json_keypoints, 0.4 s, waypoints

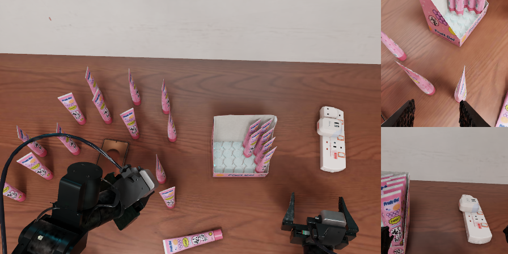R 242 -267 196, 99 -12 -6, -11 -98 15, 96. L 258 107 199, 52 -55 -65, -79 -61 -11, 35. Camera 75 -4 878, 44 2 -90, 4 -100 0
{"right": {"points": [123.2, -252.7, 203.6, 248.4, -210.4, 187.5, 235.7, -324.0, 204.8]}, "left": {"points": [195.9, 173.4, 277.3, 236.9, 90.5, 196.2, 279.9, 123.6, 202.5]}}

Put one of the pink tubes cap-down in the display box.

{"left": {"points": [218.7, 148.8, 268.5, 240.2, 64.1, 181.9, 288.4, 88.5, 187.0]}}
